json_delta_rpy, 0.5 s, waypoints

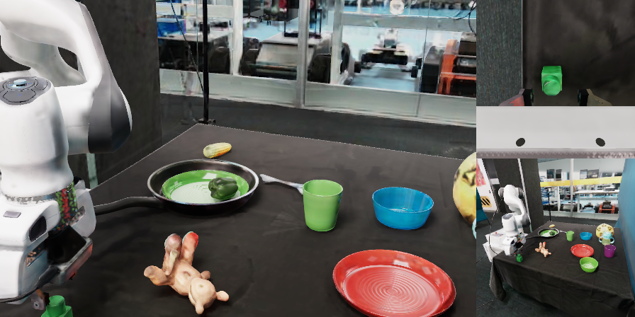R 422 -446 79, 1 1 -100, -15 99 1, 57. Camera 913 -956 528, -36 86 -37, 92 39 0

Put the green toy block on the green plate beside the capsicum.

{"arm": {"position": {"x": 2.2, "y": -6.0, "z": 0.6}, "rotation": {"roll": -0.8, "pitch": 0.4, "yaw": 0.4}, "grip": 0.69}}
